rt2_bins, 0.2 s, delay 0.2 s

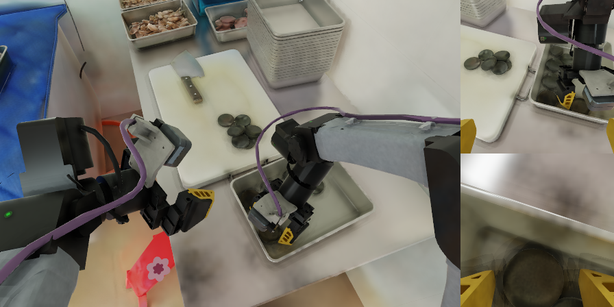R 243 10 25, -41 42 -81, 69 72 2, 58. L 254 158 218, 57 -67 -48, -75 -66 2, 93. Camera 27 81 593, 58 3 -81, 3 -100 -1

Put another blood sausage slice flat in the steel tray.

0 166 143 138 125 123 84 98 128 128 128 128 128 128 0
